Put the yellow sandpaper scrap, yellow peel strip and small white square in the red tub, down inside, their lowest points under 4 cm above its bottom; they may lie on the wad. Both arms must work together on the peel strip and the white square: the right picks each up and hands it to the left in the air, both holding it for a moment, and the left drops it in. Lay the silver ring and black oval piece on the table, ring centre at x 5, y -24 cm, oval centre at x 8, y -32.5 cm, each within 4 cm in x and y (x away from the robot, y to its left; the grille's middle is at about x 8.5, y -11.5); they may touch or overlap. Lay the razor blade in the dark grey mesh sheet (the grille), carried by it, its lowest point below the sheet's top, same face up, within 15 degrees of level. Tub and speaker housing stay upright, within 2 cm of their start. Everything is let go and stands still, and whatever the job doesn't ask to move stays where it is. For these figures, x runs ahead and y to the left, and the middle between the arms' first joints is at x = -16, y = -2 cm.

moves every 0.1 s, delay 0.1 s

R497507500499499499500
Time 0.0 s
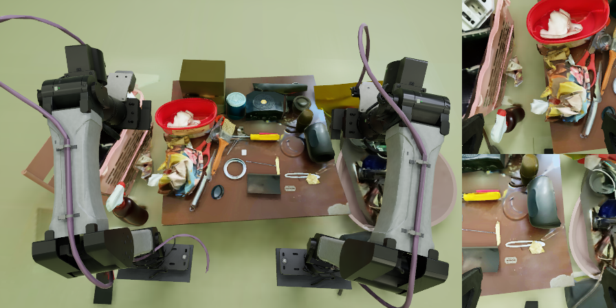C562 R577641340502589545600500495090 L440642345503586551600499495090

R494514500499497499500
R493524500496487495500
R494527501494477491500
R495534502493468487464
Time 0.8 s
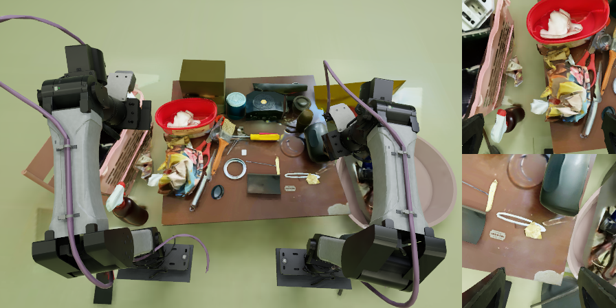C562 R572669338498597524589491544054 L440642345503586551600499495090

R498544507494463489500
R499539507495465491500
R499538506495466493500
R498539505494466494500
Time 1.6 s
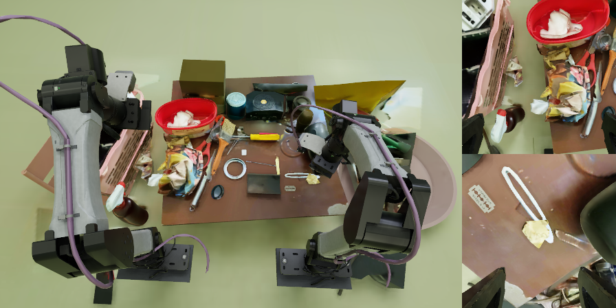C562 R570697337499600506544495589054 L440642345503586551600499495090

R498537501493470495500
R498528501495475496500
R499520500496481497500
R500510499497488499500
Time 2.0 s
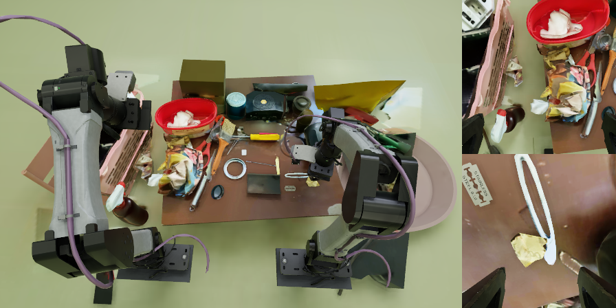C562 R570705338502600502525498597054 L440642345503586550600499495090

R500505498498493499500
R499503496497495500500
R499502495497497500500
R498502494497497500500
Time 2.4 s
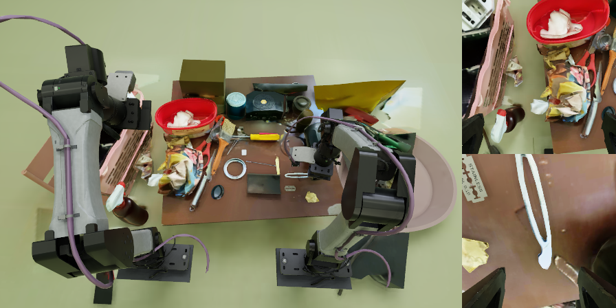C562 R570706338502600503520497598054 L440642345503586550600499495090

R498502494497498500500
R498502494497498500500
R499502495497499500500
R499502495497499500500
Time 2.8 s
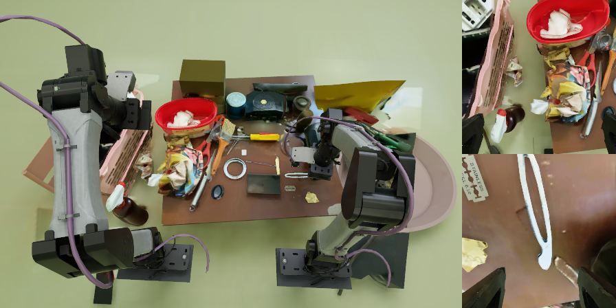C562 R570706338502600502519498598054 L440642345503586550600499495090

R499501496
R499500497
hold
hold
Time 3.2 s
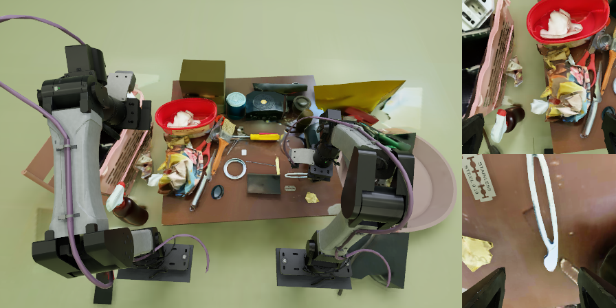C562 R569706337502600500518500598054 L440642345503586550600499495090

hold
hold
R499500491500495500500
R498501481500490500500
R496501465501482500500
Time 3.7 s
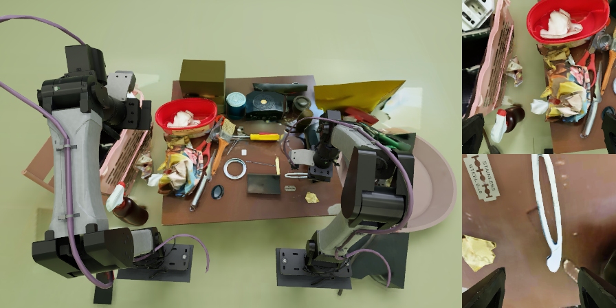C562 R569708331502600497513503599054 L440642345503586550600499495090

R495498459503475500500
R496496468504477500500
R497497480504480500500
R498498494503487500500
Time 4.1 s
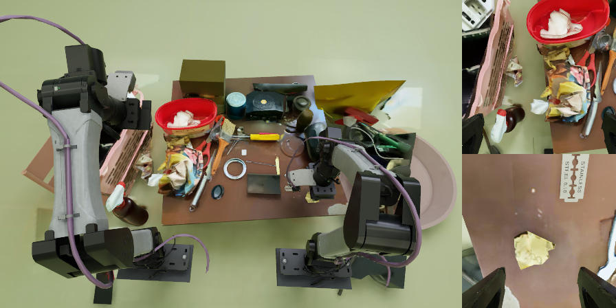C562 R567708320502600498494502600054 L440642345503586550600499495090

R499499499503493500500
R500498503503496500500
R500497504503498500500
R500497504503499500500
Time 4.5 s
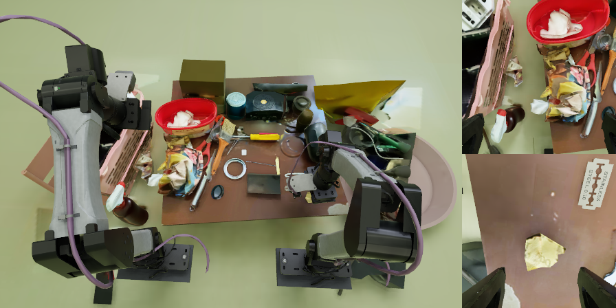C562 R567708318502600498488503599054 L440642345503586550600499495090

R500497504503500500500
R500498504503500500500
R500499503
hold
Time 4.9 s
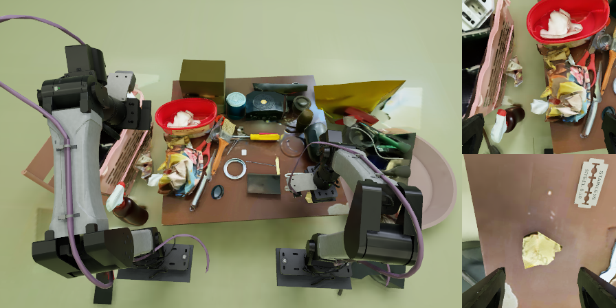C562 R567707319502600500488500599054 L440642345503586550600499495090

hold
hold
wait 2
R500507500
R499515500
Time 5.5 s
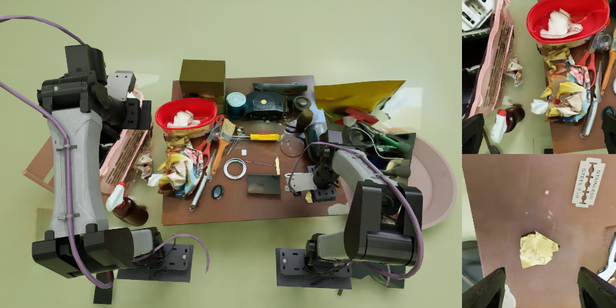C562 R567708319502600501488499599054 L440642345503586550600499495090

R499519500
R499520501
R500517503
R500514504
